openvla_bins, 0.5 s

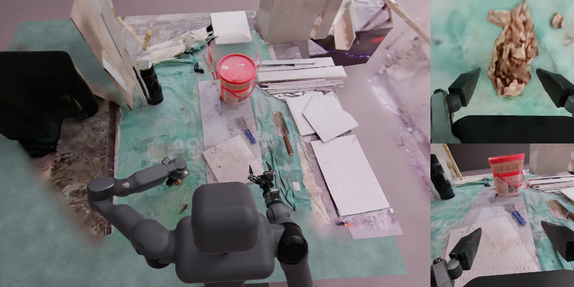R 223 107 1347, -19 -70 69, 98 -19 8, 88. L -232 209 1511, -18 31 93, 63 -69 35, 81. Camera 1442, -2 -47 -88

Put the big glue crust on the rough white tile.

128 128 128 128 128 128 255 128 130 131 128 128 128 234
